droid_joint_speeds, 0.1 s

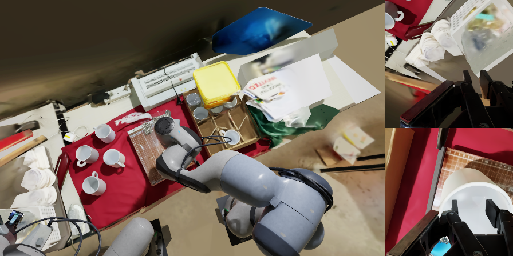R joints 21 -16 13 -150 2 133 6, 336 -31 173, -2 -5 -100, -45 89 -4, 43. L joints 37 -68 13 -151 16 114 -8, 184 526 458, 33 38 -86, -77 64 -1, 20. Camera 61 -20 1200, 33 -11 -94, -31 -95 0

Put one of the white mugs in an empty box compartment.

[-0.34, -0.25, -0.34, -0.21, -0.12, -0.05, -0.14, 0.07, 0.00, 0.00, 0.00, 0.00, 0.00, 0.00, 0.00, 0.77]
